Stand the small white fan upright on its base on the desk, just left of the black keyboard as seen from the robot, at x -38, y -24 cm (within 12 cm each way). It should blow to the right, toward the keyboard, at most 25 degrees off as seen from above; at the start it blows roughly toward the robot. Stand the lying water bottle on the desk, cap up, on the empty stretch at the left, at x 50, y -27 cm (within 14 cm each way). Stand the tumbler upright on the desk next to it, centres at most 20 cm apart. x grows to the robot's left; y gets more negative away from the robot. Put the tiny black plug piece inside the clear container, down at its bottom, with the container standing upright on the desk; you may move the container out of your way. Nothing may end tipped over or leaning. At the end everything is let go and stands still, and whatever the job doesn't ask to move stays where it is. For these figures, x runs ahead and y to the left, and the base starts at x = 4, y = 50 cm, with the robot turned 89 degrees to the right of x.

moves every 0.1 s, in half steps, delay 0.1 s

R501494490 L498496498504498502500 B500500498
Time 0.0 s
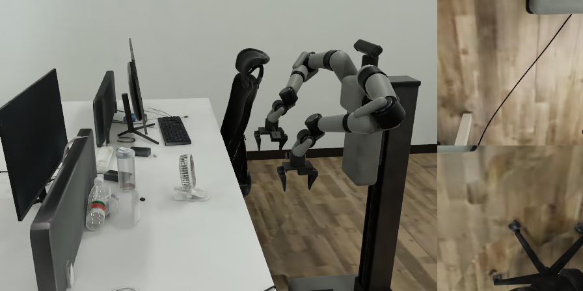C520 R556693749496600502401497489089e604607809 L573696660503600501599497511089e632607611

R504488482 L497492496510494503500
R507472459498504498500 L489482489521486511500
R512458439498506498500 L488478482530482514500
R513444415496504498500e447488457 L489474474536476517500e566440502
R514436405496504498500e438482444 L486470470540472519500e565436510
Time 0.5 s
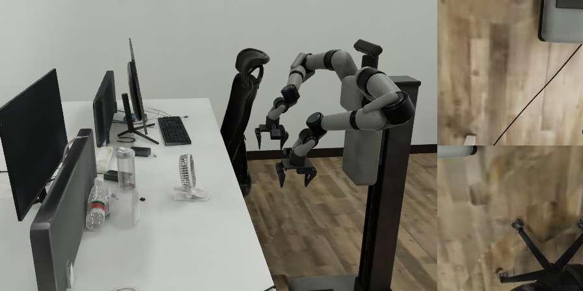C520 R558685740497600502400497495089e598607804 L570692661492597522598504520089e639602610

R510430404498504500500 L475460459539470523500
R512432403498506498500 L469456456539470525500
R516436403499506496500 L475460461542470521500
R516436403499506496500 L476466463542470521500
R510438417498504500500 L478466463542472521500
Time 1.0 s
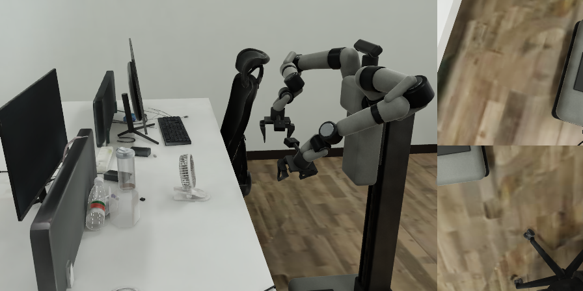C520 R561670718500600502400500502089e585603788 L563681654464578551589511545089e651592612

R505442424498504502500 L480466465542472519500
R507460446 L480468463544470519500
R506476466500502500500e500462464 L478468465544470521500
R504488484e510462481 L482474466538474517500
R503496494 L484476470533478514500
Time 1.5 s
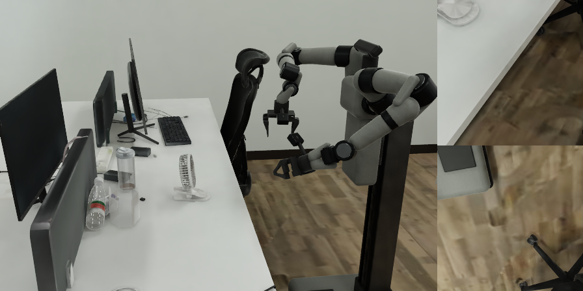C520 R561661706498600501400498505089e581593776 L558672648441549564576506565089e653591613

R504500497 L489484478523484511500
R508504499e517468494 L496492487515490506500
R506504499e517468494 L499500492510494501500
R504496499 L499502494
L500504496
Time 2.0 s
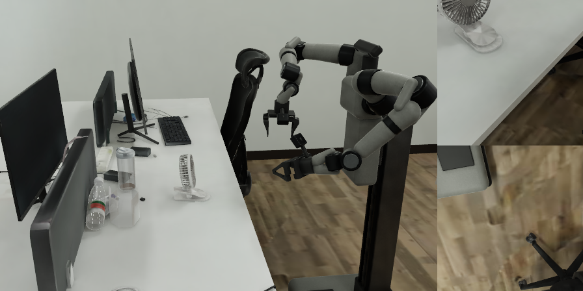C520 R561660706498600501400498505089e583587774 L555668644432535564569501572089e653593612

R504506502
R504504502
hold
hold
hold
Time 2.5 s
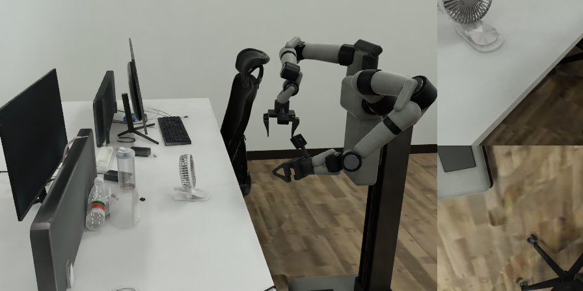C520 R561660706498600501400498505089e583587774 L555668644432535564569500573089e652593612

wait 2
B505501500
B510501500
B515502500
B518502500
B519502500
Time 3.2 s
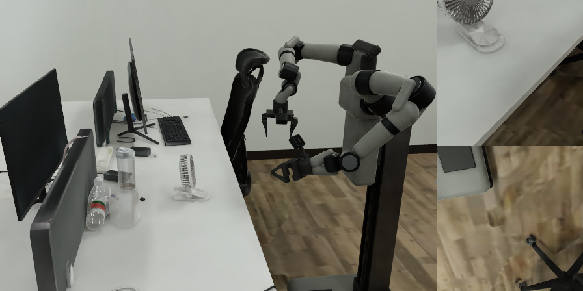C520 R559660705499600501400499505089e582587774 L553668643432535564569500573089e650593612

B519502500
B519503500
B518503500
B518503500
B518503500
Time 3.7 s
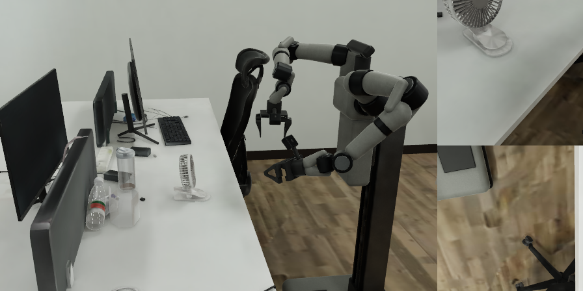C520 R553660704499600501400499505089e575587772 L547668642432535564569500573089e644593610

B519502500
B519502500
B519502500
B519503500
B519503500
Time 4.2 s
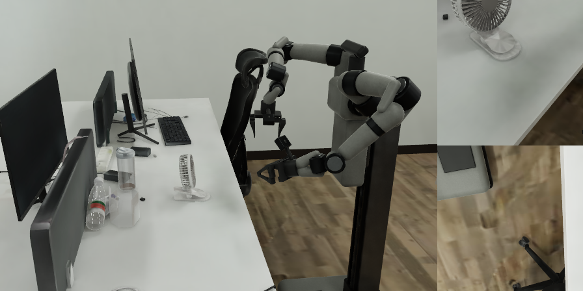C520 R547660703499600501400499505089e569587771 L541668641432535564569500573089e638593609

B519503500
B519503500
B519503500
B518503500
B518503500
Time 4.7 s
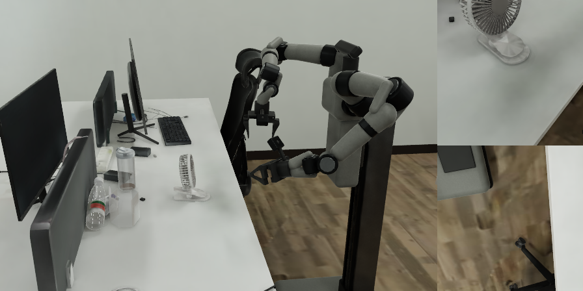C520 R541660701499600501400499505089e563587769 L535668639432535564569500573089e632593608

B518502500
B519502500
B519502500
B519503500
B519503500
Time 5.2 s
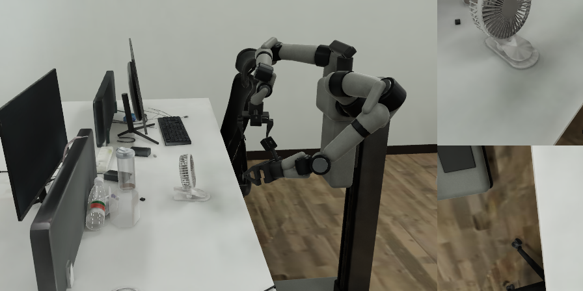C520 R535660700499600501400499505089e558587768 L530668638432535564569500573089e627593606

B519503500
B519503500
B519502500
B519502500
B518502500
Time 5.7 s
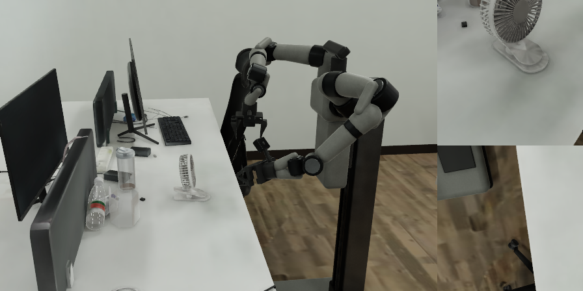C520 R529660698499600501400499505089e551587767 L523668636432535564569500573089e620593605

B518503500
B518503500
B519503500
B519503500
B519503500
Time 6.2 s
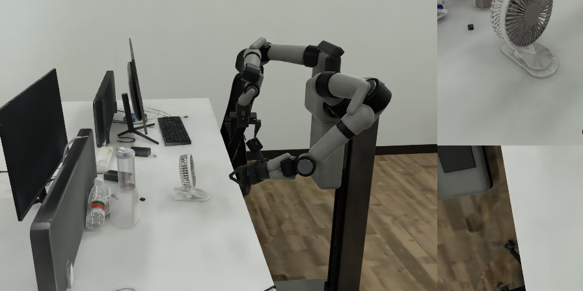C520 R523660697499600501400499505089e545587765 L517668635432535564569500573089e614593603

B519503500
B519503500
B519502500
B519502500
B519502500
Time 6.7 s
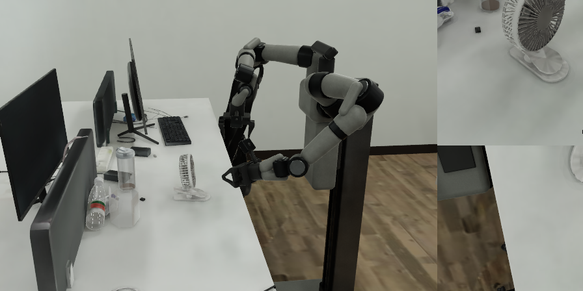C520 R517660695499600501400499505089e539587764 L511668634432535564569500573089e608593602

B519503500
B518503500
B518503500
B518503500
B519502500
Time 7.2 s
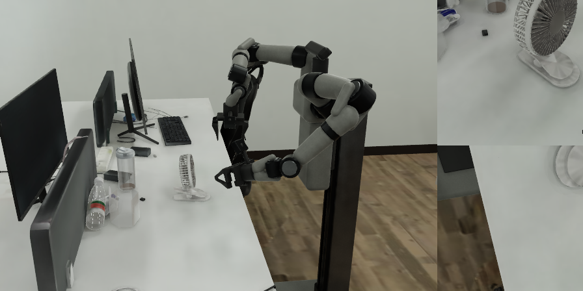C520 R512660694499600501400499505089e534587763 L506668632432535564569500573089e603593601

B519502500
B519502500
B519503500
B519503500
B519503500
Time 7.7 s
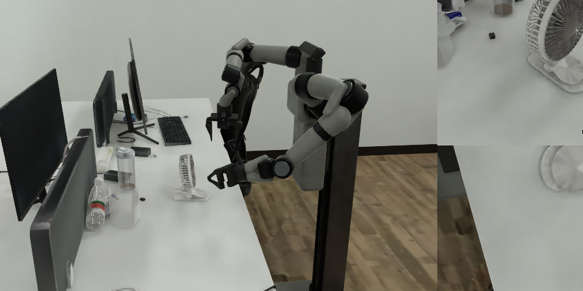C520 R506660693499600501400499505089e528587761 L500668631432535564569500573089e597593599

B519503500
B519503500
B519503500
B518502500
B518502500
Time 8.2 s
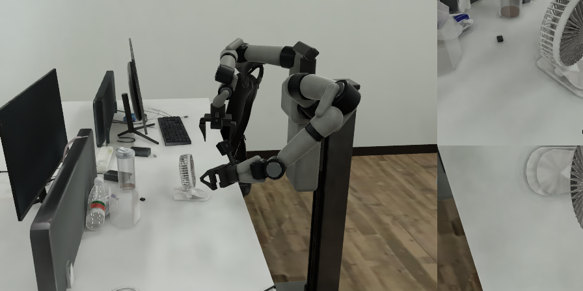C520 R499660691499600501400499505089e521587760 L493668629432535564569500573089e590593598

B518502500
B519503500
B519503500
B519503500
B519503500
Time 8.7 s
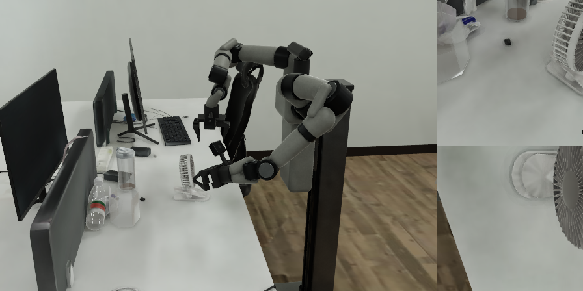C520 R493660690499600501400499505089e515587758 L487668628432535564569500573089e584593596

B519503500
B519503500
B519503500
B519502500
B518502500
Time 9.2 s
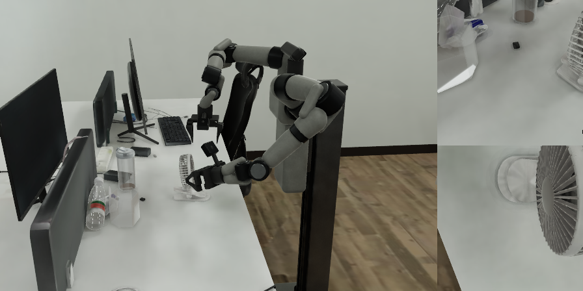C520 R487660688499600501400499505089e509587757 L481668626432535564569500573089e578593595

B518502500
B518503500
B519503500
B519503500
B519503500
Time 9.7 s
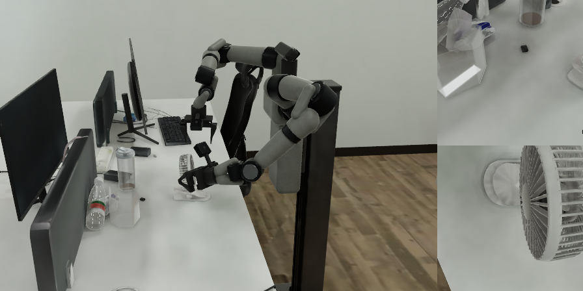C520 R481660687499600501400499505089e504587755 L476668625432535564569500573089e572593594

B519502500
B519502500
B519502500
B514502500
B509502500
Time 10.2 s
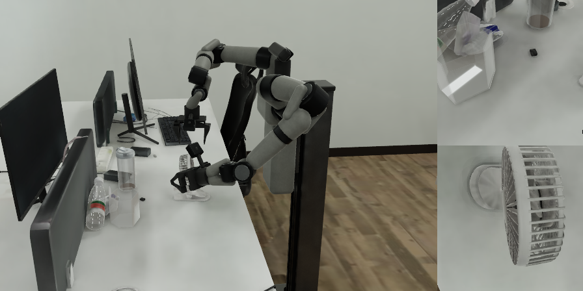C520 R475660686499600501400499505089e498587754 L470668624432535564569500573089e567593592

hold
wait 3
R498506504
R493512505500498500500
R487526510500496500500e512484499
R484538514500494500500e516480500
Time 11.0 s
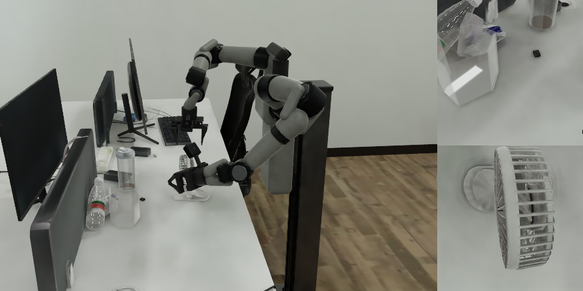C520 R474664686500600500400500503089e497587754 L469668624432535564569500573089e566593592

R480544518
R479546509500496502500
R489566507
R498578504
R502568496e483532490
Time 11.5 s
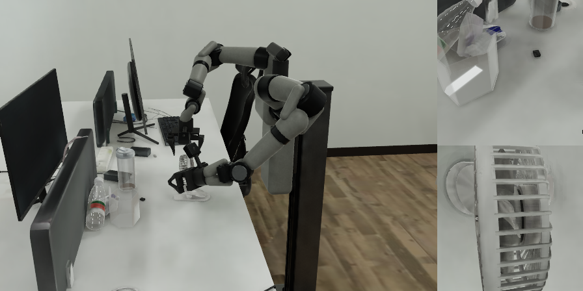C520 R471677689500600501400500501089e496590754 L469668624432535564569500573089e566593592

R500554496e487524490
R499530496
R501518494
R499508496498500502494
R498504498498500502494
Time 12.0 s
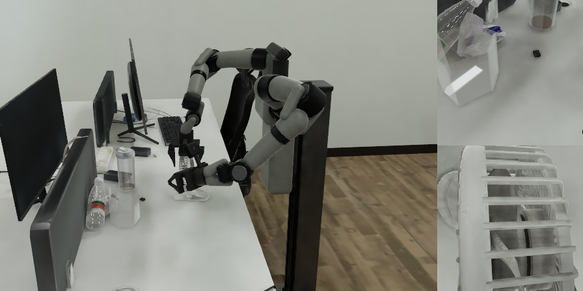C520 R471685689500600501400500500087e494594752 L469668624432535564569500573089e566593592

R500502500500500502489
R500500500500500500489
R502502500500500500489
R502502500500500500489
R502502500500500500489
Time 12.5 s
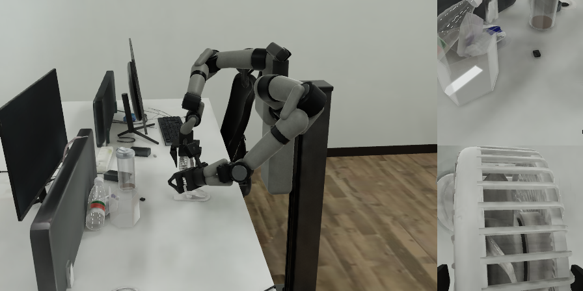C520 R470686688499600500400499500066e494595752 L469668624432535564569500573089e566593592

R502500500500500500489
R500500500500500500489
R502500500500500500489
R500500500500500500489
R500500500500500500494
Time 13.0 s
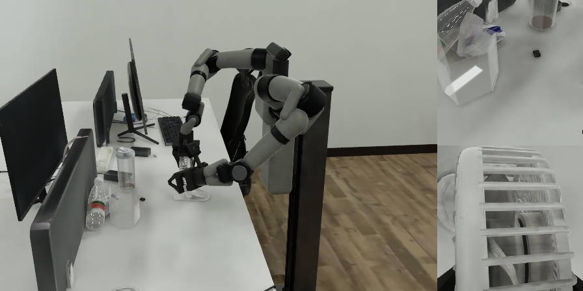C520 R470686688499600500400499500055e494595752 L469668624432535564569500573089e566593592

R500500498500500500494
R500500500500500500494
R500500500500500500505
hold
hold
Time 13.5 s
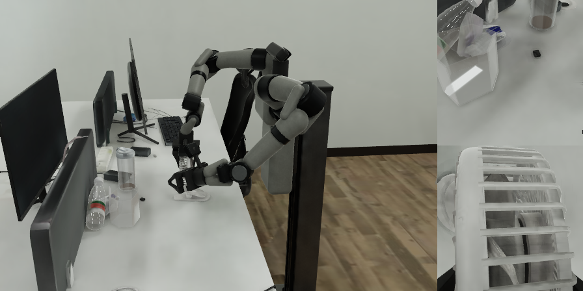C520 R470686688499600500400499500055e494594753 L469668624432535564569500573089e566593592

R500494502
R500488504
R499476512500496500500
R495466522500494500500
R483456540500484504500
R477454554499476506500
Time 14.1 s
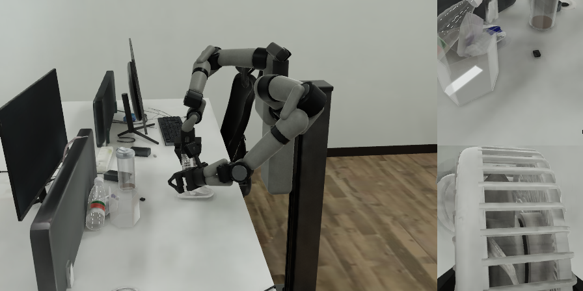C520 R473683692502600500400502496055e497591756 L469668623432535564569500573089e566593592

R478462576501468506500
R477468584499462506500
R479474590499460506500
R476478592501458506500
R478482592501458506500
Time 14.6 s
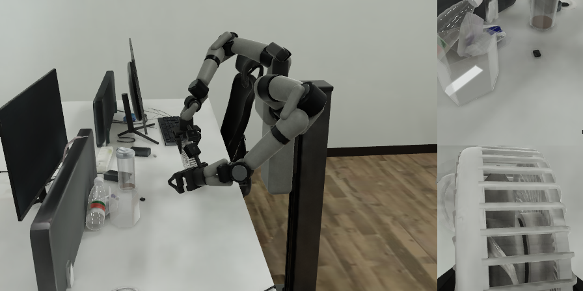C520 R470678710502600500407502464055e514579768 L469668623432535564568500573089e566593592

R478484592500458504500
R476484598500460504500
R475486602501460506500
R479488602501458504500 L495500509
R481492604501460504500 L488502519
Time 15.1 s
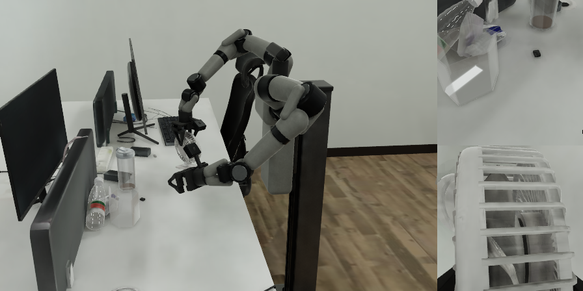C520 R468677735501600499431500427055e529579778 L469668624432534564569500573089e565594592

R480496608503460504500e525516527 L475508539
R484500611502458502500e513518524 L465512558
R482502611500458502500 L456510581501504504500
R482500613501460504500 L451512589
R480498608501458504500 L450514591
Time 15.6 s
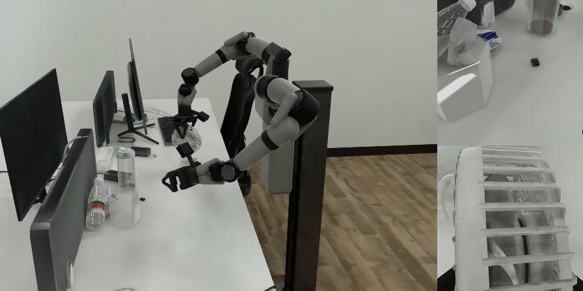C520 R465678762501600501464501407055e531582783 L460672636431534564568500573089e558601590

R481498606500458502500 L452514593501502504500
R484504599500462502500 L450512591
R487510589502464500500 L450514591
R492518564502474500500 L449514588502504502500
R492524545502484500500 L447516584
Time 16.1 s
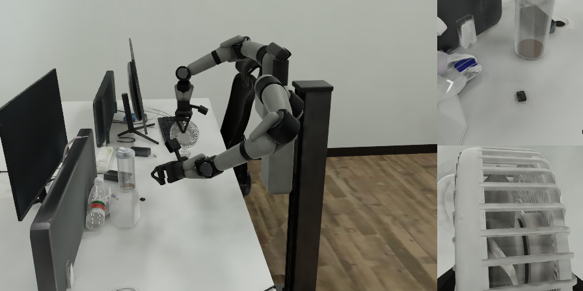C520 R462681785500600501497501400055e527586784 L448676659432532566570499572089e544615590

R492524519500492502500 L447518582
R489520511 L451516587501500504500
R487508504 L449514586
R488502502 L449518584
R492502503 L452512577500502502500
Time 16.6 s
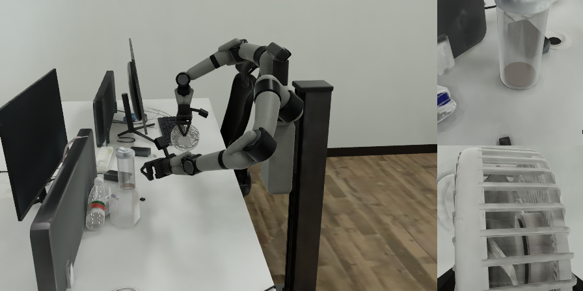C520 R463686788500600500499500400055e525589785 L436681680432531567570499571089e530630597

R492502503 L457508569
R492500503 L470506547
R494500503 L480506530500498504500
R494500503 L489504511
R494500503 L492502499
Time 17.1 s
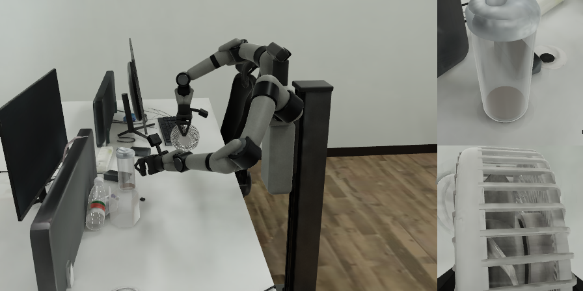C520 R462686788500600500499500400055e525589785 L430683692433530568572500570089e521638604

R494500503 L495498495
R496500503 L495498493
L495498493
L497500496
hold
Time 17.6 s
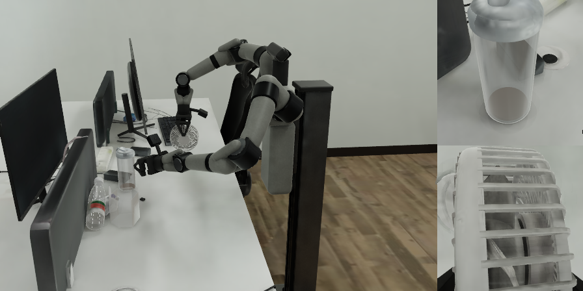C520 R462686788499600500500500400055e525589785 L429682691433530568571501570089e521638604

R500500502500500500527
R500500502500500500527
R502500498500500500517
R500498498
hold
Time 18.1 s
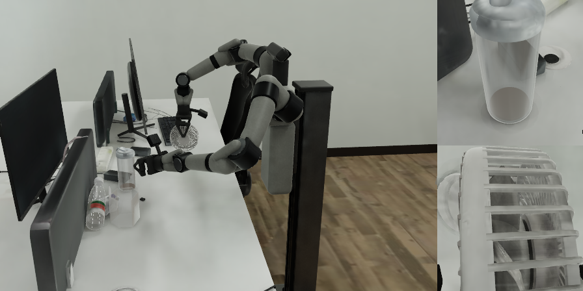C520 R462686789499600501500501400080e525589785 L429682691432530567571501571089e521639605

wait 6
R500490498 L491502509
R500480498 L484506516
R500458498 L467512540
R500440500 L453518557
R502426500500504502500 L447520570
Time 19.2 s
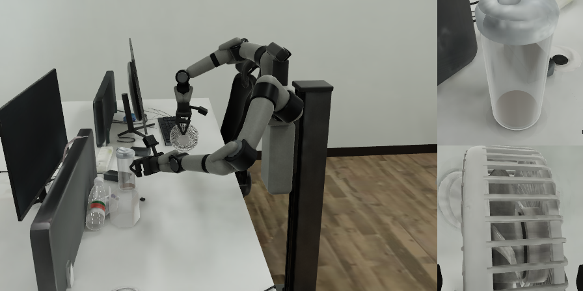C520 R462680788500600501500501400080e527587785 L422686694431531565569502572089e517643611

R506422501500506502500 L448520578504506499500
R526434499500512500500 L450526576504506499500
R542444499500518502500 L453530573504504500500
R561462499498522500500 L466526564
R566472504500526500500 L475516557504506500500
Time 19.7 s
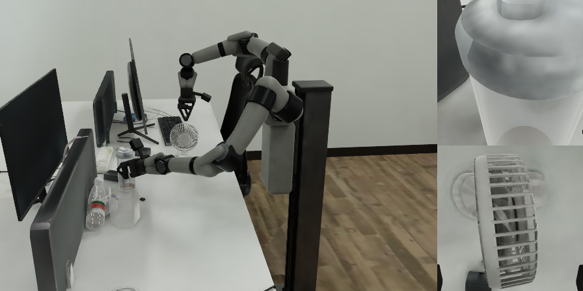C520 R469665787499600501488501401080e537581785 L408694708431531565569502572089e508650627

R548480502500518500500 L483504540504506500500
R526484499500512502500 L491498527
R510494501500506502500 L500496518
R504500498 L503496510
L503496506502504500494
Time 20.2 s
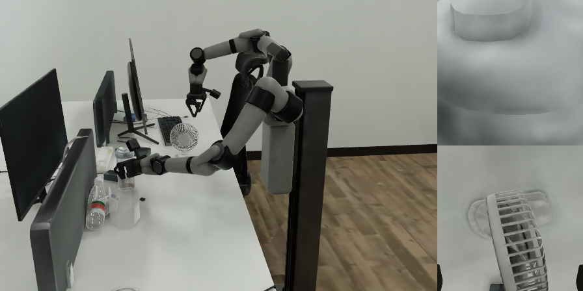C520 R476662787499600501479501402080e547580786 L405695713432530566570501571089e505652634

L503496506502504500494
L503496506502502500489
L503496506502502500489
L502496504502502500489
L502496504500502500489
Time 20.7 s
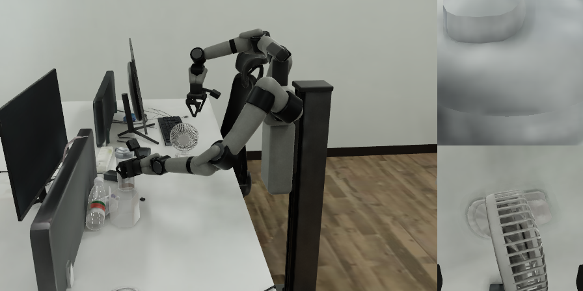C520 R476662788499600500479500402080e547580786 L405695713432530567571501571071e505652634

L502496504500500500489
L500498502500500500494
L500500500500500500494
L500500500500500500494
L500500502500500500504
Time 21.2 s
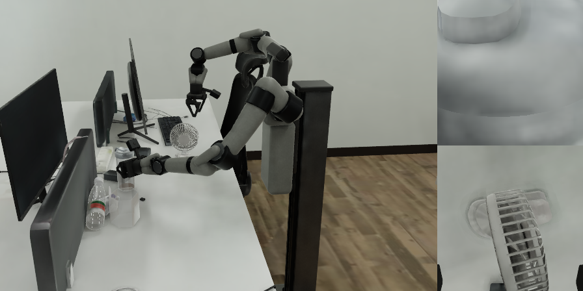C520 R476662788499600501479500402080e547580786 L406695714432530567571501571071e505651633

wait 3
L502492500
L502488498
L509478489
L513468477
L528464455
L542468437498494502500
L557482414498492500500
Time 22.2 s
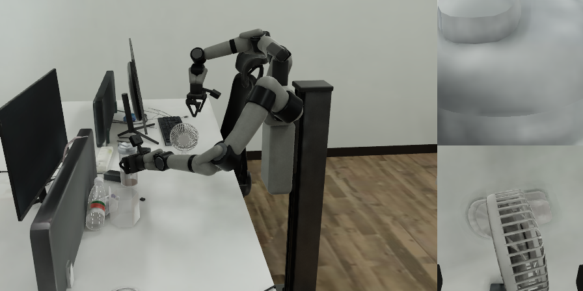C520 R476662788499600501479500402080e547580786 L411689710433529568571500570071e508649626

L564494403498492500500
L567500395498492500500
L569504396498492500500
L569506396498492500500
L567506393498492498500
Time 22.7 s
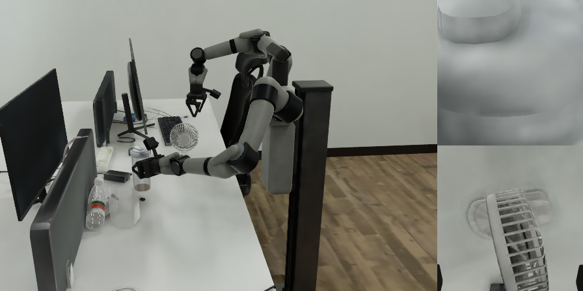C520 R476662788499600501479500402080e547580786 L429686686430529565568501573071e524641604

L565504393500492498500e578460439
L565504393500494500500e579456445
L565504397500496500500
L563504393498494498500
L561500397
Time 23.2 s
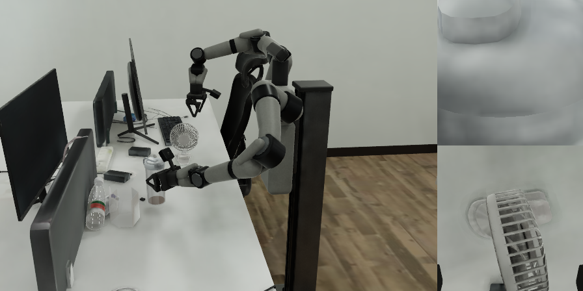C520 R476662788499600501479500402080e547580786 L445687661426529561564501577071e541629591

L561502397500496498500
L559504392498494498500
L559502394498494498500
L557500394
L554502390500494500500
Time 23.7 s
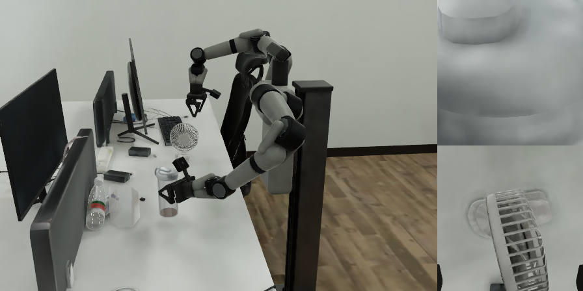C520 R476662788499600501479500402080e547580786 L458686637425529560562500578071e553615587

L553508382498492500500
L555510384498494498500
L549512397498494498500
L544516405498494498500
L533524431
